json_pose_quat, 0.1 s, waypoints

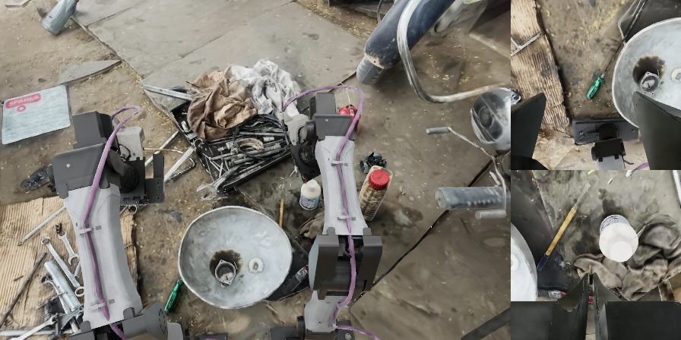R 352 -185 170, 35 17 -92, 39 -92 -2, 3. L 282 201 253, 46 -2 -89, -3 -100 1, 87. Camera -87 -28 852, 57 -4 -82, -10 -99 -2
{"right": {"position": [0.352, -0.185, 0.170], "rotation": [0.052, -0.960, -0.192, -0.194], "gripper": 0.003}, "left": {"position": [0.282, 0.201, 0.253], "rotation": [0.006, 0.971, -0.013, 0.239], "gripper": 0.087}}

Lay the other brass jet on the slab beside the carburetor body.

{"right": {"position": [0.399, -0.247, 0.160], "rotation": [0.008, -0.982, 0.001, -0.190], "gripper": 0.000}, "left": {"position": [0.282, 0.201, 0.254], "rotation": [0.006, 0.971, -0.012, 0.240]}}
